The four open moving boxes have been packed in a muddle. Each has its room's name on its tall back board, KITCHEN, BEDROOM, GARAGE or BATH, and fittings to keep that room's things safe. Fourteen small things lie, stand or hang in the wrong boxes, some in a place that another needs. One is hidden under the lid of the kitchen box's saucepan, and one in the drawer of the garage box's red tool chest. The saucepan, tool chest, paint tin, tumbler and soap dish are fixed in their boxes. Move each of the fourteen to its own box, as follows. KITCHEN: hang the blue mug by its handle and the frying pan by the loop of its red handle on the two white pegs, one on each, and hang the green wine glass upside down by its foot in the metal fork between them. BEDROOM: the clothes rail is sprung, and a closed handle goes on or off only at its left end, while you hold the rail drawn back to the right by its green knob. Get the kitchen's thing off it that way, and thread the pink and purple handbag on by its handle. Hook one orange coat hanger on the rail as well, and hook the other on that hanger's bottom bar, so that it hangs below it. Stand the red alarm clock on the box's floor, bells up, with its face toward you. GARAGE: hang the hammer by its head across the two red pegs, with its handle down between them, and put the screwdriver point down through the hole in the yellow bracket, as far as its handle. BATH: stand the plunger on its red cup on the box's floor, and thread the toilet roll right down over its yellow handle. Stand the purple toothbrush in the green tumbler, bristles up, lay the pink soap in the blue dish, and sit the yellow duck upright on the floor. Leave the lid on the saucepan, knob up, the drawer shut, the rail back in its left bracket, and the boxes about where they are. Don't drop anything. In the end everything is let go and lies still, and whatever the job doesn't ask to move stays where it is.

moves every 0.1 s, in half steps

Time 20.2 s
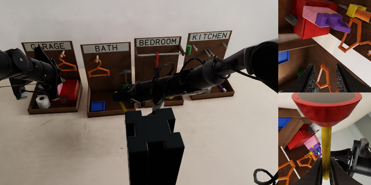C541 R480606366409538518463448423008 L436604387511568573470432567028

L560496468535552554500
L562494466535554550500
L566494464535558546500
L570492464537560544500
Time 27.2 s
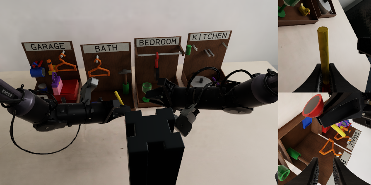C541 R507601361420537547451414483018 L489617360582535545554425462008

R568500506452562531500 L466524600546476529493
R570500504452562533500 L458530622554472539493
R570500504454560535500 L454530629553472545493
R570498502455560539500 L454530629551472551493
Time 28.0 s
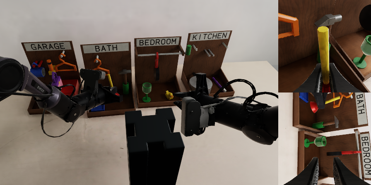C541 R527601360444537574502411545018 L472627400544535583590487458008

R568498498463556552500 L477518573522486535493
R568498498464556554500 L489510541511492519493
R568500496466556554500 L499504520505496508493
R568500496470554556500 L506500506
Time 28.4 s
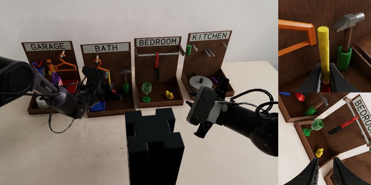C541 R537600359457536582542427554018 L469629406536534587593500462008

R566502496472554556500 L508498505
R564500496474552558500 L508498505
R565500494474552560500 L508498505
R560496496478550563500 L508498503
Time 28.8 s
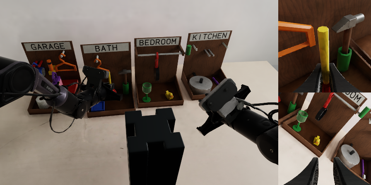C541 R546600358470536588576454545018 L469629406536534587592500462008

R560494496480550565500 L506500502
R558488500486548565500
R556486500488546563500
R540490501491534550500
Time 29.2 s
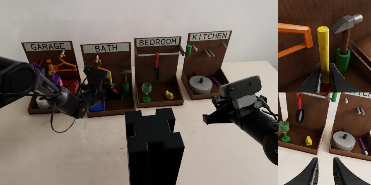C541 R555598358481534592596487525018 L470629407536534587592500462008

R526494500494524534500
R514498499495512518500
R508498501497506508500
hold
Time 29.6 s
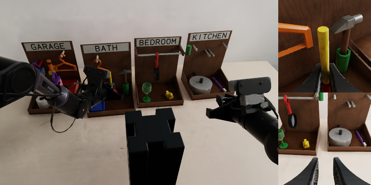C541 R558598358485535593599499516018 L470629407536534587592500462008

hold
hold
L500504500502500500493
L502510502504500498493
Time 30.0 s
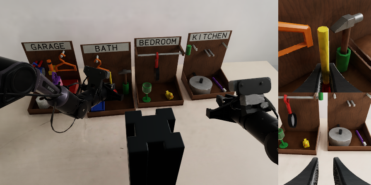C541 R558598358485535592599499516018 L470630407536534587592500462008

L502518502
R500496502 L502518502
R500496502 L502514502504502498493
R500496502 L502506502
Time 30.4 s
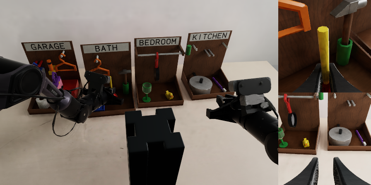C541 R558598358485535592599499517018 L470634406536535587592500462008

R500496502 L502504502502500500493
L502504502
L500508502
L500510500500500500493
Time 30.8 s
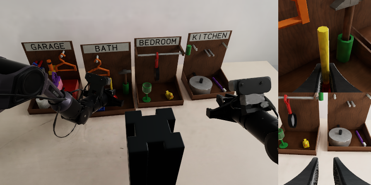C541 R558598358485535592599499517018 L470637406535536586592501462008

hold
L502496502
L502496502
L502496502
L502496502
L502496500
L502496500
L502496500
L500496500
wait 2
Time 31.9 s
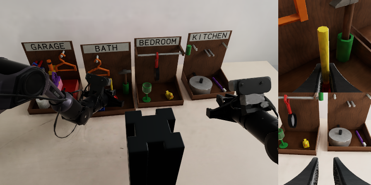C541 R558598358485535592599499517018 L470637407536535587592501462008

hold
hold
hold
L500500500500500500520
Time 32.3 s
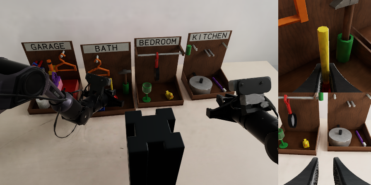C541 R558598358485535592599499517018 L470637407536535587592501462010

L500500500500500500520
L500500500500500500514
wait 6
L495496490
L489488479
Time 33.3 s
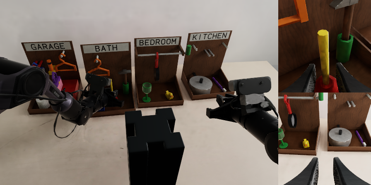C541 R558598358485535592599499517018 L470637406536535587592501462027

L483480455500502500500
L482472439500504498500
L495470424496510500500
L507474414492514501500
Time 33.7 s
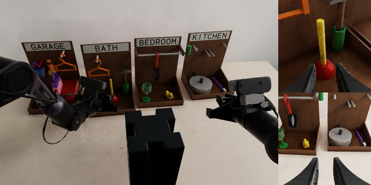C541 R558598358485535592599499517018 L467633396537537585592500460027

L556472435492524501525
L599472458494532500525
L631476496498536500514
L643478523504534498500
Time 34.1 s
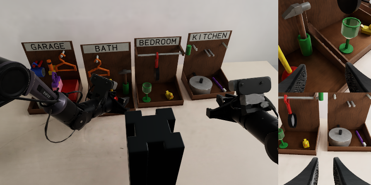C541 R558598358485535592599499517018 L483628392551537577584499445052

L620478534508526499500
L590488528506518498500
L547500515502510500500
L518506507
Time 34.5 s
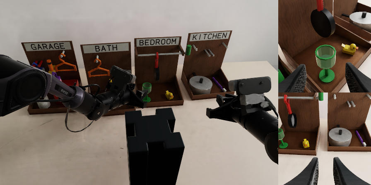C541 R558598358485535592599499517019 L497625397560532574577501437052

L504510500
L500512500
L500510500
L500510500
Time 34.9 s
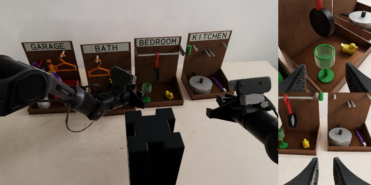C541 R558598358485535592599499517019 L498625396560533573577501437052

L500506502
hold
hold
hold
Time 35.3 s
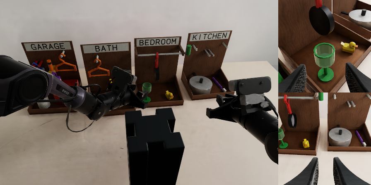C541 R558598358485535592599499517019 L498626397560534573577501436052

hold
L509506515
L522514527
L532518540
L537520542
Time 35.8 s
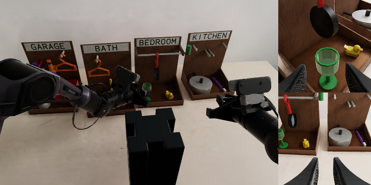C541 R558598358485535592599499517019 L501628402559533573578501437052

L534516532
L527512522
L517506509
L510502503
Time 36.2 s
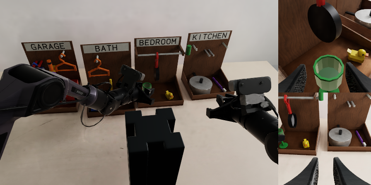C541 R558598358485535592599499517019 L504631406559534573578501437052

L506500498
L506498496
L506498496500500500471
L506498496500500500471
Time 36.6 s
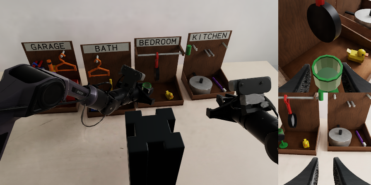C541 R558598358485535592599499517019 L504631406559534573577501437037

L506498496500500500484
L502498498500500500489
L500498500500500500489
L500498500500500500489
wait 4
L500474500502500498490
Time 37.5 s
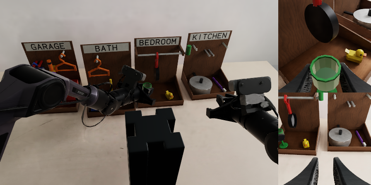C541 R558598358485535592599499517019 L505631406559534573577501436035

L500450502504500496490
L500442500502500498490
L500442498
L500462498
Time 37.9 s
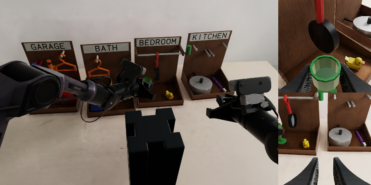C541 R558598358485535592599499517019 L505624406559534573578501437035

L500478498
L500488498
L500490498
L500488498
L500488498
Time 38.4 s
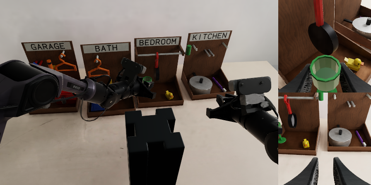C541 R558598358485535592599499517019 L505623406559534573578501437035

L500488498
L500492498
hold
hold
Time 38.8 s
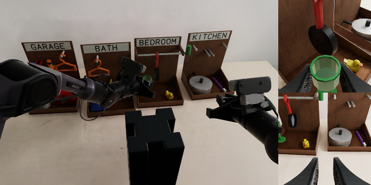C541 R558598358485535592599499517019 L505623405559534573577501437035

hold
hold
hold
R482494503499498510530 L491502491490494493490
R464488506497494522530 L481506481481490487490
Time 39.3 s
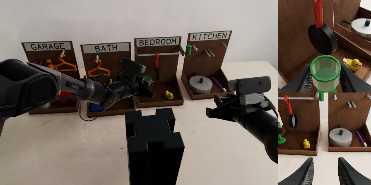C541 R557597358483534592598501517038 L504623404559535573578498437035

R438486504491492544518 L472496466468480472490
R422490499484492561500 L465484458460474461490
R410494492476492569500 L461474451455468453490
R408498492469494572500 L461468449455466449490
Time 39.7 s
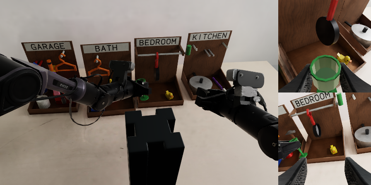C541 R544593358468531590592533521048 L499620396556538574583470452035

R408498492463496572500 L461470447455466447490
R408502490459496572500 L461474447455466447490
R409504488455496569500 L459474447455466445490
R409504488452498567500 L459472447458466443490
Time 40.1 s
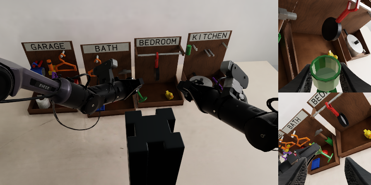C541 R529591358453531583569571513048 L494614386553540575575438480035

R409502488450500563500 L459472447458466443490
R407504488448500561500 L461472447460466443490
R409504488446502561500 L461472449462466443490
R409504488444504561500 L461474447462466443490
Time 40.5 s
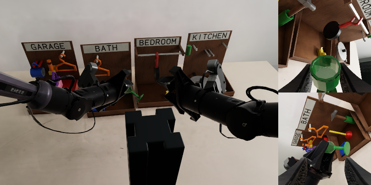C541 R514589357442532575539592491048 L488608377551539577552415509035

R411504486442504556500 L459474447462466441490
R411504486442506554500 L459472447462466439490
R435508488451506543500 L461474449464468440490
R459514489462506530500 L463476450466470442490
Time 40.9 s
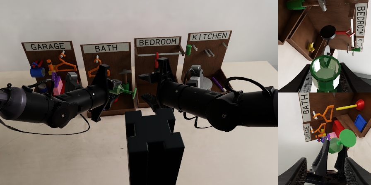C541 R501587356435532569510594466048 L483601367549537579517407533035

R483518491475504514500 L474476462475478452490
R491520491486502503500 L486474475482484463490
R494518494490500499500 L495484490491492479490
R496518494492500497500 L498494496495496492490
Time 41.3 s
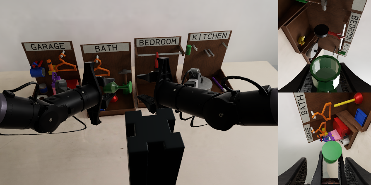C541 R500587355434532568503592460048 L481596364549534580495409541035

R496518494494498496500 L500504498
R496518494494498496500 L500508500
R498514496496498496500 L500508500
R498510496 L500508500
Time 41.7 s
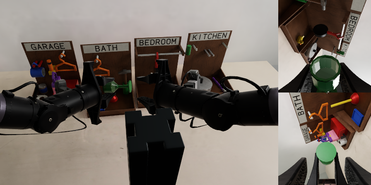C541 R500589355435534568505591459048 L481595364549534580494409542035

R498504498 L500508500
L500508500
L500506500
hold
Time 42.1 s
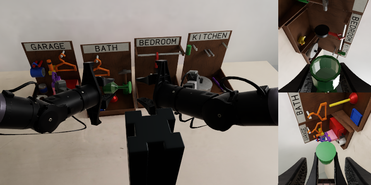C541 R500589355435535567505591458048 L480596363549535580495410542035

hold
hold
hold
R487500513502500500500
R474500528506498500500
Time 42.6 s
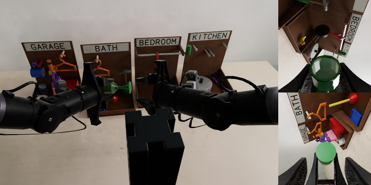C541 R499590356435535567506591458048 L480596363549535580495410542035

R463504540506498500500
R459506543506498502500
R467506540
R478508531502502504500
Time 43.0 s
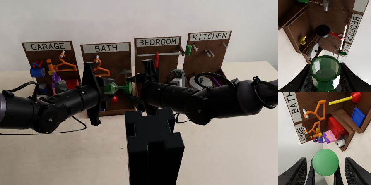C541 R492593361434536566508591459048 L480596363549535580495410543035

R489504517500502502500
R495500510
R500494506
R502494504
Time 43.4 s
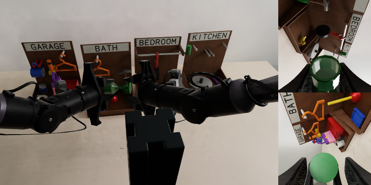C541 R491594362434536566509591458048 L480596363549535580495410543035

R502494504500502504474
R502494504500502504474
R502494504500502504485
R502496502500502502490
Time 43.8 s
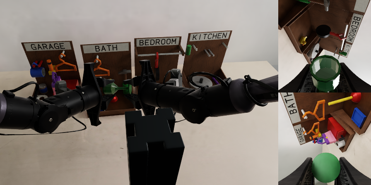C541 R491594362434536566508591458034 L481597363549536580496410543035

R502496502500502502490
R502496502500502502490
R502496502
R502496502
R502496502
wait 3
L500498500502500498514
L500498500502500498511
L500498500500500498507
